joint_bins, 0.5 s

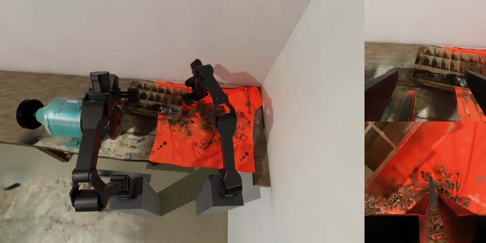R joints 13 133 119 -70 0 -19, 465 -123 66, 11 2 -99, 52 -85 4, 9. L joints -1 70 75 -43 0 1, 355 225 291, 78 -2 -62, -3 -100 -1, 86. Camera -135 -14 924, 48 -2 -88, -3 -100 1

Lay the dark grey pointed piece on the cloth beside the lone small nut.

74 149 148 141 127 57 0 128 128 128 128 128 128 255
